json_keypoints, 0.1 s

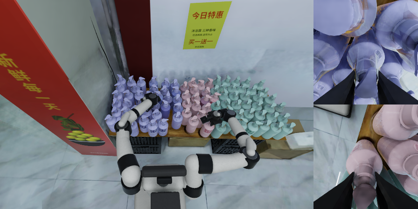R 404 -380 196, -3 9 -100, 96 28 -1, 33. L 534 97 196, -6 8 -99, -90 -43 2, 32. Camera -126 30 1308, 53 -1 -85, -2 -100 0
{"right": {"points": [408.4, -391.5, 315.1, 378.9, -387.9, 195.8, 430.0, -372.9, 195.5]}, "left": {"points": [541.5, 87.2, 315.5, 510.8, 85.9, 196.6, 558.1, 108.3, 195.6]}}

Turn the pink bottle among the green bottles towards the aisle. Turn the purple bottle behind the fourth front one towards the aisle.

{"right": {"points": [412.8, -394.6, 317.2, 389.6, -394.3, 197.7, 427.4, -376.3, 197.7]}, "left": {"points": [543.9, 85.2, 316.5, 519.3, 85.2, 197.2, 556.5, 104.1, 196.8]}}
